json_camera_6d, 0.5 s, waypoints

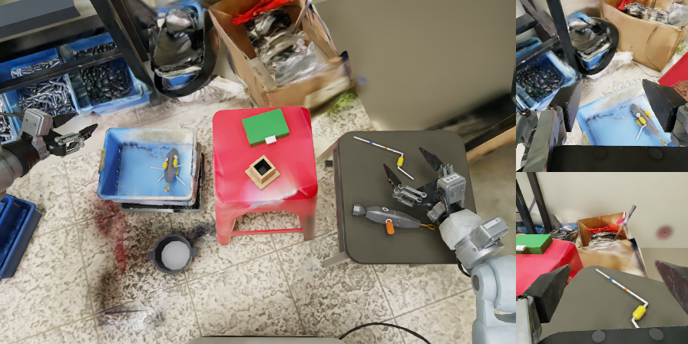R 306 -30 803, -39 -74 55, 91 -40 11, 86. L -395 -116 859, 38 -52 77, 90 41 -17, 61. Camera 1285, -1 -31 -95
{"right": {"position": [0.306, -0.030, 0.803], "rotation": [-0.138, -0.538, -0.832, 0.912, -0.397, 0.106], "gripper": 0.086}, "left": {"position": [-0.395, -0.116, 0.859], "rotation": [0.228, -0.752, -0.619, 0.896, 0.410, -0.168], "gripper": 0.061}}

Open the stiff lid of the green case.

{"right": {"position": [0.286, -0.044, 0.817], "rotation": [-0.223, -0.536, -0.814, 0.835, -0.536, 0.124], "gripper": 0.085}, "left": {"position": [-0.336, -0.104, 0.863], "rotation": [0.261, -0.720, -0.643, 0.846, 0.491, -0.206], "gripper": 0.000}}
